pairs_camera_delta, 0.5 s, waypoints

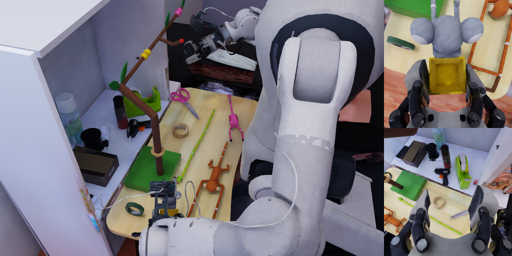R -19 -259 1257, -88 43 22, -10 -61 78, 71. L -67 261 1018, -2 -1 100, 100 -2 2, 61. Camera 957, 0 -73 -69

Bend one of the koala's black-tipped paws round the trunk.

R: position x=+27 y=+53 z=-10 rotation rx=-4.8 ry=-14.6 rz=-6.6 grip=-1 | L: position x=-17 y=-18 z=-8 rotation rx=+0.0 ry=+2.3 rz=+0.1 grip=-39
